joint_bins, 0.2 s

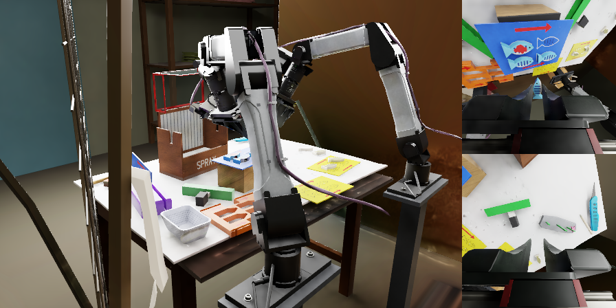R joints 7 112 99 -53 -17 -47, 442 -232 133, 35 33 -87, 82 -55 13, 28. L joints -28 122 117 -78 23 -36, 319 43 163, -8 -41 -91, 13 -91 39, 20. Camera -345 777 427, 68 -67 -31, -71 -71 -1

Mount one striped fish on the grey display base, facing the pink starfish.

168 112 118 121 161 111 82 138 127 117 130 132 91 25
